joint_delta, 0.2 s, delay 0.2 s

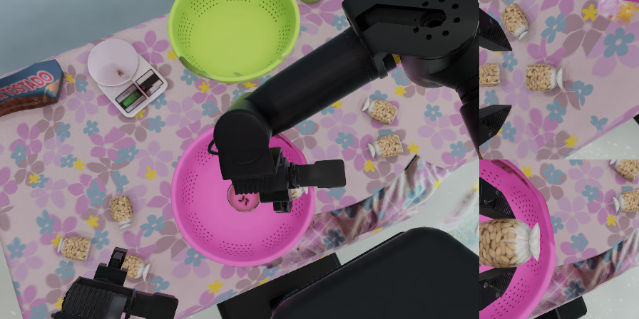R joints 88 -171 -63 -99 33 -66 59, 231 -69 158, -8 -24 -97, -94 35 -1, 65. L joints 97 83 45 -146 -53 29 -64, 201 358 137, 16 20 -97, -78 62 1, 72. Camera 196 57 951, 17 -7 -98, -38 -92 0

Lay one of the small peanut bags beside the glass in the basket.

R525493501520529497488486 L510533482522503528525499
